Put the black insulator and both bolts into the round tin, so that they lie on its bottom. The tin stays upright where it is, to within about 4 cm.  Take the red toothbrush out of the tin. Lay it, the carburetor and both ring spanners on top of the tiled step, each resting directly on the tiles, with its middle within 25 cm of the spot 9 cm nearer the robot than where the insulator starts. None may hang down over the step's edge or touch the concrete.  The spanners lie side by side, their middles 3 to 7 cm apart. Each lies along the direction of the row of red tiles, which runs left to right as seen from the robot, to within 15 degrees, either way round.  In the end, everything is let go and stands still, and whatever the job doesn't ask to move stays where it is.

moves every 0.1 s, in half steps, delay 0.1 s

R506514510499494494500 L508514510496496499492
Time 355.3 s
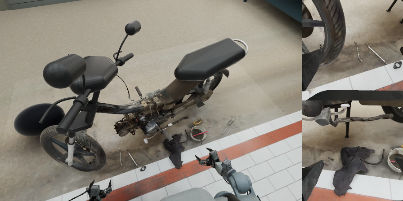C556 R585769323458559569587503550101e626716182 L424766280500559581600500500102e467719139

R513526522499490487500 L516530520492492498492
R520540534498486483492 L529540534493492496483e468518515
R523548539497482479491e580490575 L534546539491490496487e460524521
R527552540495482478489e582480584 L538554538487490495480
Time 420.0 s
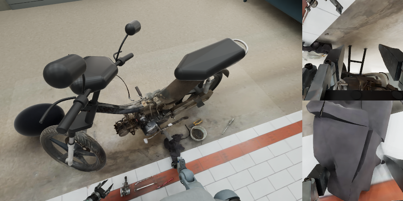C556 R557860323494586550599500512075e594755210 L426814279539567564415499553049e389680195

R500500500500502500513
R496500499500500500509
hold
hold
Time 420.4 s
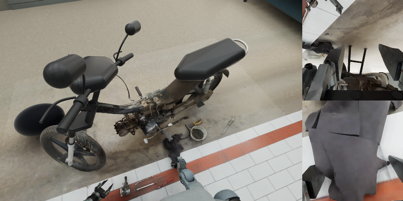C556 R558860324494586550599500511087e594756210 L426814279539567564415499553049e389680195

hold
hold
R500500500500500500514
R500500500500500500514
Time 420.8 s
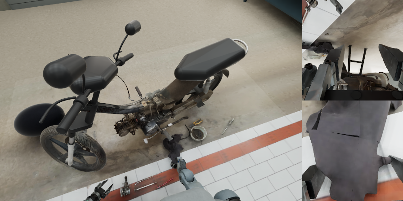C556 R557860323494586550599500512091e594756210 L426814279539567564415499553049e389680195

R500500500500500500509
hold
hold
hold
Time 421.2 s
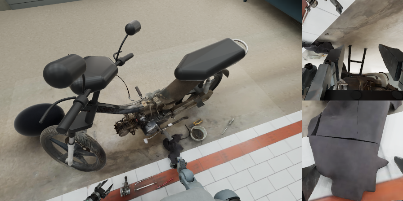C556 R557860323494586550599500512100e594756210 L426814279539567564415499553049e389680195

hold
hold
hold
hold
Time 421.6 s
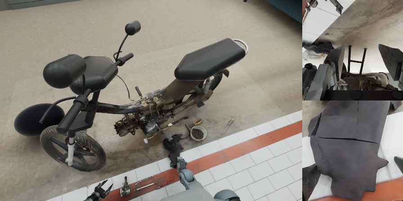C556 R557860323494586550599500512100e596755211 L426814279539567564415499553049e389680195

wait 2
R504500499
R509500498
R515500498e540496514
R521500499e553494519
R520500501
R514498501
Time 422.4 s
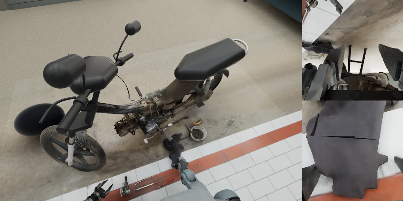C556 R561861323494586550599500511100e601754213 L426814279539567564415499553049e389680195

R504494499e535494515
R497492495e538494520
R493470486
R496450474
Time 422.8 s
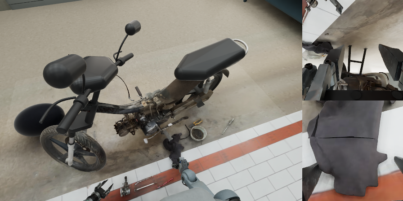C556 R561858322495586550599500511100e607753213 L426814279539567564415499553049e389680195

R512442476500504500493e540476481
R524440487500510500493e544476488
R533442508500514500479
R537448517500518500482
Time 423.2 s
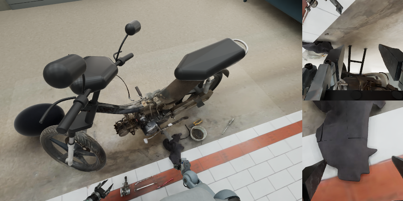C556 R565847319498587549600500505089e612749211 L426814279539567564415499553049e389680195

R546454532501524502471e510498509
R543460535499526504480e516502520
R545468552499524504483
R534474562498526508492
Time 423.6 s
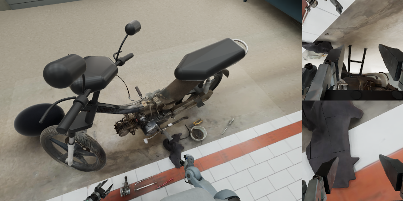C556 R573839326504588548599502487060e612750213 L426814279539567564415499553049e389680195

R533486566496528509491
R529494567495526511494e494522565
R531498567495526513492e508518574
R532498570494526509494
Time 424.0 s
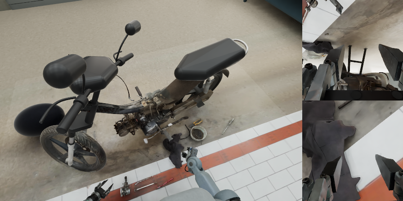C556 R579838338506590543594510468050e607755222 L426814279539567564415499553049e389680195

R528500569493528511492
R524500568495526513494e494512573
R531500567493526511492e509504579
R535498568494526509495
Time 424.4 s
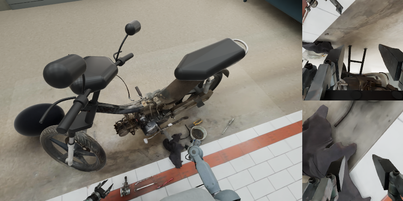C556 R584838351506593537585515450040e604758236 L426814279539567564415499553049e389680195

R528498569495528511492
R529500565493528513494e502496577
R527502564493526513492e515488582
R535500568494526509495
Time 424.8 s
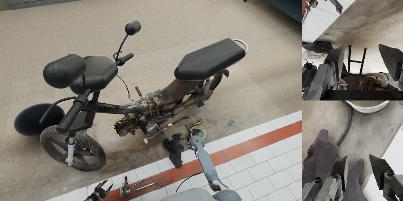C556 R589838364504595532572519433032e603759252 L426814279539567564415499553049e389680195

R526514562494524509492
R522524559494522509494e500484574
R516544545496516507500e507480564
R519554538497510503500
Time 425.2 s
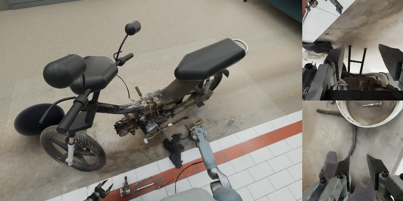C556 R592842377502596529560522423024e602756265 L426814279539567564415499553049e389680195

R510560519
R507552514
R501544506
R501526502
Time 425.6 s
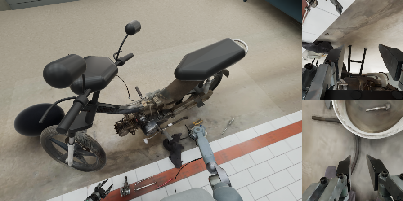C556 R593852380502596527558521421024e601754273 L426814279539567564415499553049e389680195

R501520502e509492515
R501520506e508490516
R507520504
R505518503
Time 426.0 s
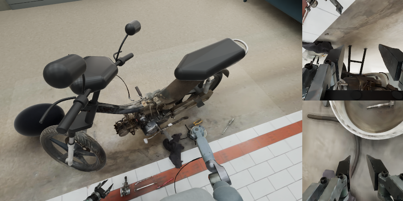C556 R593856381502596527558521421024e601753275 L426814279539567564415499553049e389680195

R505514503
R503514503
R501514502
R501514502
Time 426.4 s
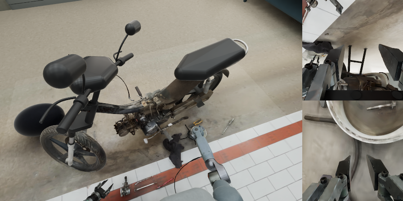C556 R594859382502596527558521421024e600752277 L426814279539567564415499553049e389680195

R500510502
R500504500
hold
hold
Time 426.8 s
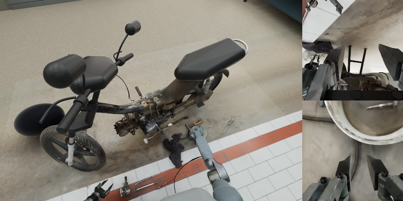C556 R594860382502596527558521421024e599752279 L426814279539567564415499553049e389680195

hold
R501516504
R502530509
R501524502
R502520500
R501520504
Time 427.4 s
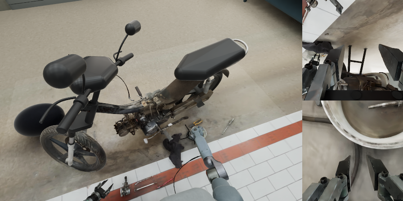C556 R594865383502596527558521421024e597751282 L426814279539567564415499553049e389680195

R499522504
R501518502
R501514502
R501514502
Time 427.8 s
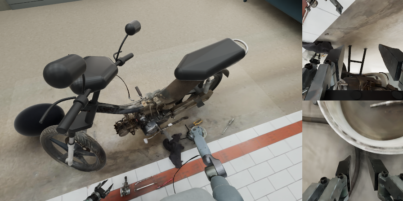C556 R594868384502596527558521421024e596749285 L426814279539567564415499553049e389680195

R500510502
R500508500
R500508502
R500508502500500500491
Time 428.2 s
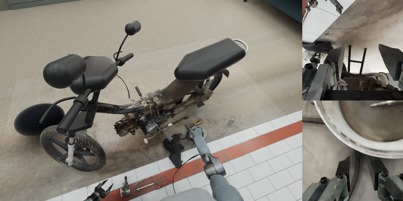C556 R594870385502596527558521421024e594748287 L426814279539567564415499553049e389680195

R500508498500500500491
R501508496498500500494
R499506496
R499504494498500500484
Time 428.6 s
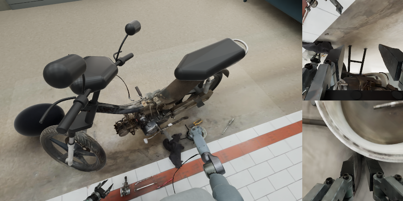C556 R594870386502596527558521421015e594748289 L426814279539567564415499553049e389680195

R499504494500498500485
R499504496500498500492
R501502496500500500492
R501502496500500500492
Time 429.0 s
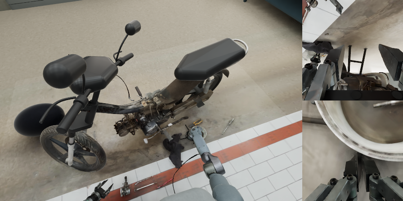C556 R594870385502596527559521422008e594748289 L426814279539567564415499553049e389680195

R501502496
hold
hold
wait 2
R498502491498504500492
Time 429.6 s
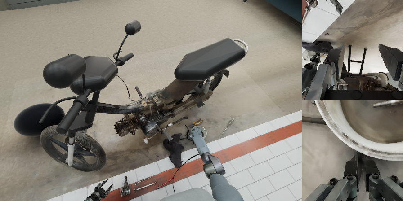C556 R594870385502596528559521422008e594748288 L426814279539567564415499553049e389680195

R495500486498506500492
R488498483500508500492
R482498479500510500493
R481498479500510500493
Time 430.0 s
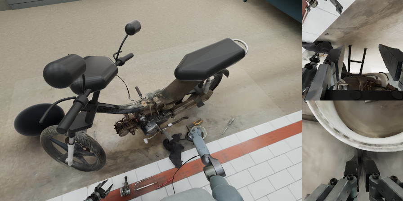C556 R593870382504596526554520418008e594751284 L426814279539567564415499553049e389680195

R478498480502508500493
R478498482501508502493
R478498482500510502493
R478498482500510500493
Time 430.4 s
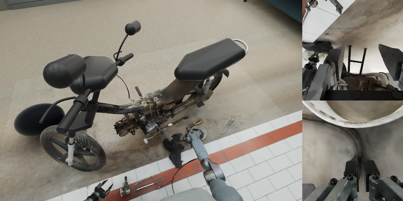C556 R590870377506596526548520414008e593754278 L426814279539567564415499553049e389680195

R476498482502510500493
R484498490
R483500492500504502493
R483500492500506502493e503502495
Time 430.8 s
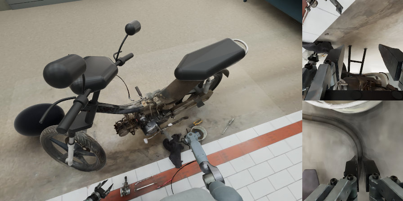C556 R588870374507596526543520412008e593755275 L426814279539567564415499553049e389680195

R482500489500506500493e506502493
R489498493
R491500494500502500493
R491500494
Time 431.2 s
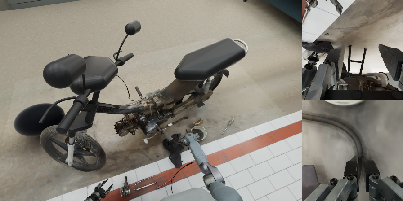C556 R586870373508596526540520411008e593756273 L426814279539567564415499553049e389680195

R488500491500506500493
R486500490500506500493
R487500493
R492500498
